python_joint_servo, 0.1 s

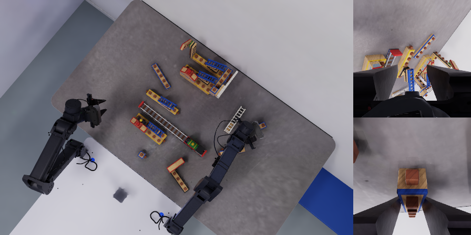R joints 0 146 123 -29 19 23, 630 -342 28, 57 -30 -76, 47 88 0, 31. L joints 15 47 40 -37 24 76, 265 311 182, 73 -20 -66, 67 43 61, 45. Camera 296 -116 1526, 10 9 -99, 61 -79 -1
right.servo_j([0.007, 2.551, 2.147, -0.504, 0.339, 0.405])
right.gripper.move(0.031)
left.servo_j([0.257, 0.826, 0.699, -0.646, 0.410, 1.326])
left.gripper.move(0.045)

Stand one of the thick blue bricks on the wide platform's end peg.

right.servo_j([0.009, 2.525, 2.175, -0.555, 0.347, 0.418])
right.gripper.move(0.000)
